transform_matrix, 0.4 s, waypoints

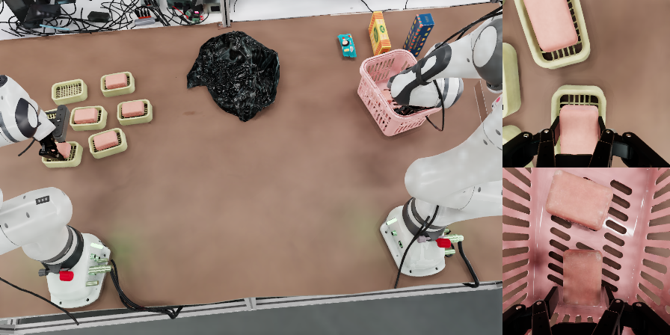R 396 -606 27, -1 1 -100, 39 -92 -1, 68. L 373 625 52, -2 -1 -100, -100 1 2, 54. Camera -288 -18 1116, 45 -2 -90, -8 -100 -2
right matrix: 0.919 0.394 -0.012 0.396 0.395 -0.919 0.010 -0.606 -0.007 -0.014 -1.000 0.027; gripper: 0.068
left matrix: -0.013 -1.000 -0.016 0.373 -1.000 0.013 -0.005 0.625 0.005 0.016 -1.000 0.052; gripper: 0.054

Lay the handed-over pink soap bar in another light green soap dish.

right matrix: 0.928 0.373 0.002 0.401 0.373 -0.928 0.005 -0.606 0.003 -0.004 -1.000 0.020
left matrix: -0.001 -1.000 0.000 0.374 -1.000 0.001 -0.005 0.627 0.005 0.000 -1.000 0.043; gripper: 0.013
